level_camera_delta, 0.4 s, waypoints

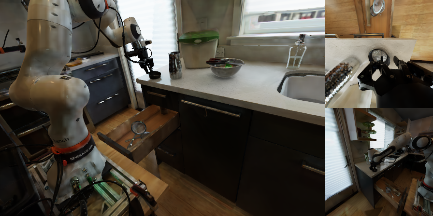R -134 331 1099, 20 98 -2, -73 17 66, 40. Camera 370, -6 50 86, 99 13 0

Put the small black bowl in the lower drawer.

R505505508503500499461
